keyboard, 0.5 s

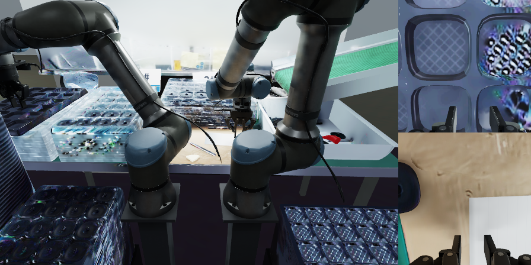R 178 532 937, 0 100 0, -99 0 16, 29. L -785 391 966, 0 100 0, 99 0 -14, 40. Camera 560, 0 48 88, 100 0 0

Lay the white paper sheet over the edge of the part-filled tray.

R> f5 L> f3
